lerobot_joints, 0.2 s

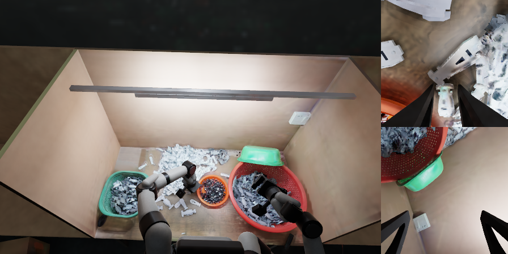R joints 49 67 125 -142 25 -41 -84, 277 -264 418, 77 1 -64, 33 85 41, 89. L joints -54 17 -72 -74 -99 -67 -20, 408 43 12, 0 0 -100, 68 73 0, 30. Camera -91 66 1234, 63 -1 -77, 1 -100 2
{"right_j1.pos": 48.7, "right_j2.pos": 67.0, "right_j3.pos": 125.4, "right_j4.pos": -142.4, "right_j5.pos": 25.0, "right_j6.pos": -41.3, "right_j7.pos": -84.0, "right_grip.pos": 99, "left_j1.pos": -54.2, "left_j2.pos": 17.4, "left_j3.pos": -72.3, "left_j4.pos": -73.7, "left_j5.pos": -98.6, "left_j6.pos": -67.1, "left_j7.pos": -19.9, "left_grip.pos": 33}

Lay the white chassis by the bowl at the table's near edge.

{"right_j1.pos": 48.7, "right_j2.pos": 67.0, "right_j3.pos": 125.4, "right_j4.pos": -142.4, "right_j5.pos": 25.0, "right_j6.pos": -41.3, "right_j7.pos": -84.0, "right_grip.pos": 99, "left_j1.pos": -54.2, "left_j2.pos": 17.4, "left_j3.pos": -72.4, "left_j4.pos": -73.7, "left_j5.pos": -98.5, "left_j6.pos": -67.1, "left_j7.pos": -19.9, "left_grip.pos": 31}
